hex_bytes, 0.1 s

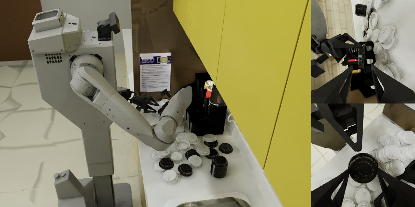R 63 1155 1606, -50 82 28, 58 8 81, 71. L 2 1152 1633, 91 26 -31, -24 97 9, 48. Camera 1305, 0 56 83, 100 0 0

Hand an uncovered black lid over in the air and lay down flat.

80080080080080080040C7FD7FA81E8008008008A0
